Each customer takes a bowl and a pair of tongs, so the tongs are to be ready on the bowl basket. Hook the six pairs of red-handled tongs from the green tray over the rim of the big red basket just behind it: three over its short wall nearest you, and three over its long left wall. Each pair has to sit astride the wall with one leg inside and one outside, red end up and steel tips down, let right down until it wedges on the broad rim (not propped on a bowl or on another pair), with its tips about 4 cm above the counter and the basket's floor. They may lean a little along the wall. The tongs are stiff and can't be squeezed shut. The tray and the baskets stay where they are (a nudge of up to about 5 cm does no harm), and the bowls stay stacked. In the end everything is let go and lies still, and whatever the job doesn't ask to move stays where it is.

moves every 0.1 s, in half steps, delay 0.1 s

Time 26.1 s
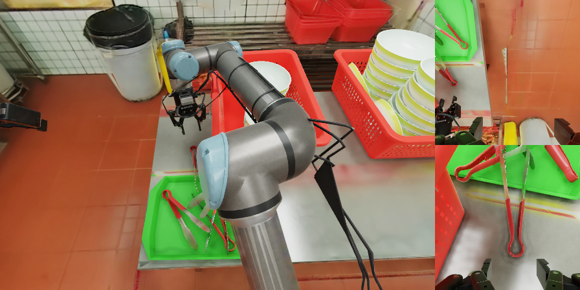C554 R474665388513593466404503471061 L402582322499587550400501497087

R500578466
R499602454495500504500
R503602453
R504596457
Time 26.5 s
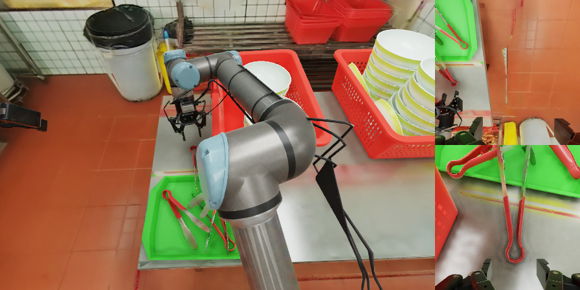C554 R474674385512593464404502472061 L402582322499587550400501497087

R505570467
R503550476
R502528485
R502514491
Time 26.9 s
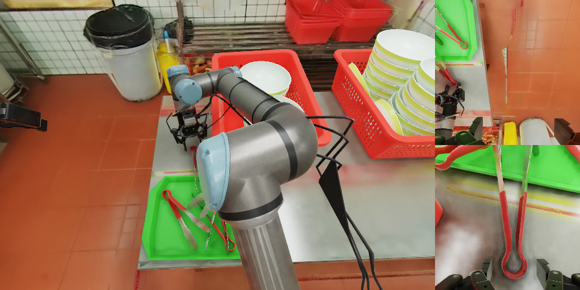C554 R474683381512592463404501472061 L402582322499587550400501497087

R501504496
hold
hold
R498496501
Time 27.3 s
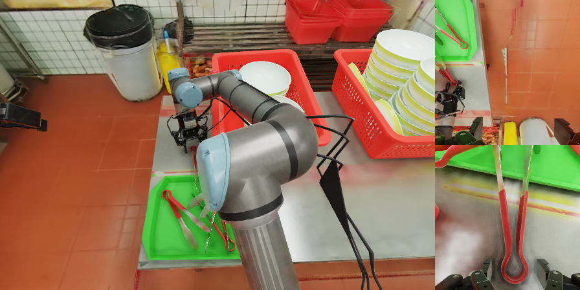C554 R475685380512592463404501472061 L402582322499587550400501497087

R498496501
R498496501
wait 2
R500496500500500500460
R500498500500500500460
R500498500500500500460
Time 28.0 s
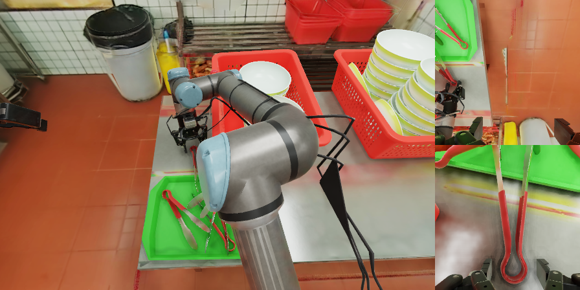C554 R474685380511592463404501471061 L402582322499587550400501497087

hold
R500498500500500500460
R500498500500500500464
R499488502500500500470
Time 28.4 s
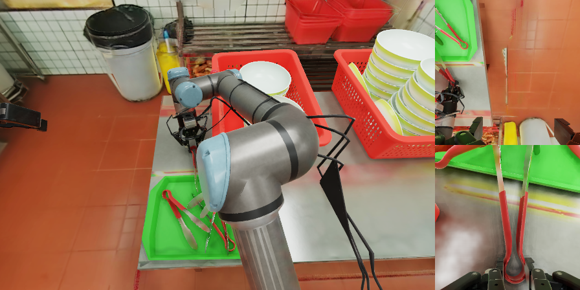C554 R474685380511592463404501471029 L402582322499587550400501497087

R498476507500500500470
R491438513500500500470
R486404517
R479358515
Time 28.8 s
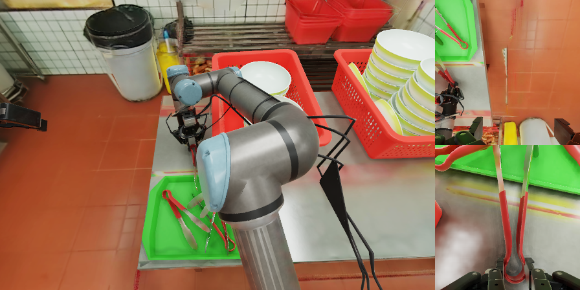C554 R474683380511592463404501471029 L402582322499587550400501497087

R474322510
R472296498498492509490
R475280487497482518490
R482272474496470541490
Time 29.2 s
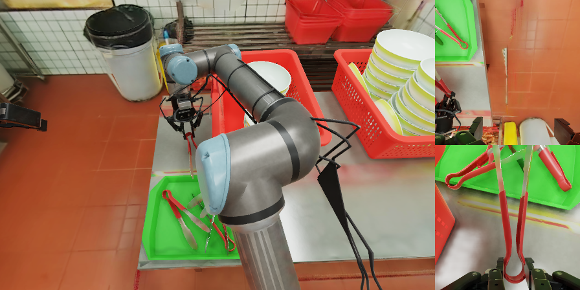C554 R471662382511592463404499470029 L402582322499587550400501497087

R490268466496458562490
R502268458499450586490
R513268452502444604490
R529274445510438618490
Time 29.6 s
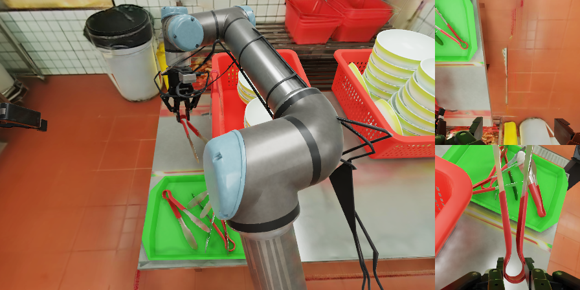C554 R469638379499593462411482459029 L402582322499587550400501497087

R541280442520438628490
R557292439532440633490
R569304437543444635490
R580324440552452631490
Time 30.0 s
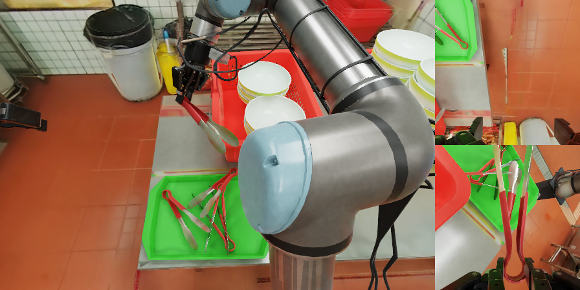C554 R474607372459582461449443435029 L402582322499587550400501497087

R589342442559458626490
R599366447564468616490
R605386452566476608490
R612410456567484599490
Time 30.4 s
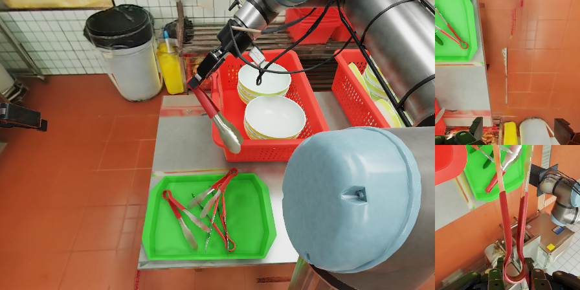C554 R484588364427559465495445417029 L402582322499587550400501497087

R618428460567488591490
R626456466566492580490
R633478468565494570490
R620500476555496552490
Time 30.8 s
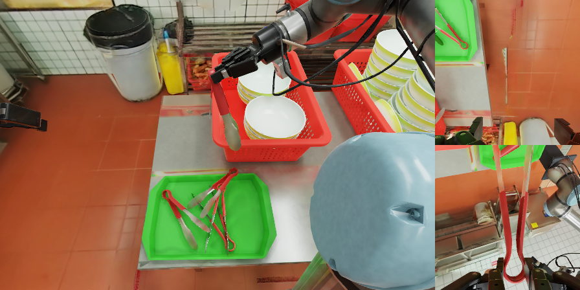C554 R497579359411536472517471406029 L402582322499587550400501497087

R606514483546496536490
R572516489532498522490
R546514492518498511490
R526510496510498505490
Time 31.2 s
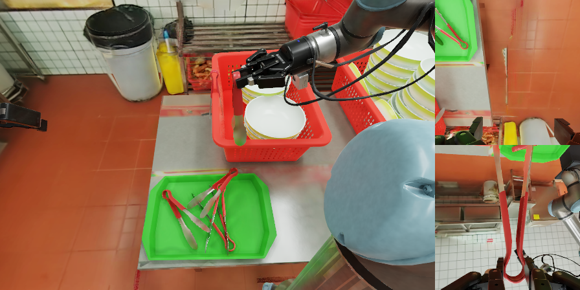C554 R509579357406525477522493403029 L402582322499587550400501497087

R514506498
R506504500
R504504501
R502502501
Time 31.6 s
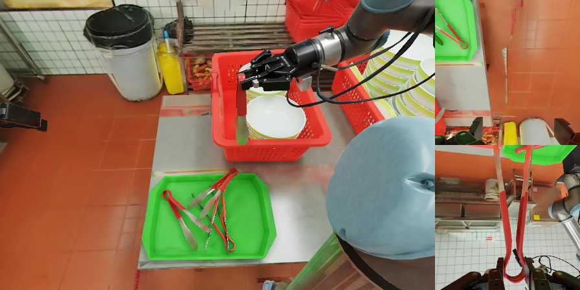C554 R512580356406524477523498403029 L402582322499587550400501497087

hold
hold
hold
hold
R502504501
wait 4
R499514498500502500490
R499528498
R498564499500504500490
R497596497
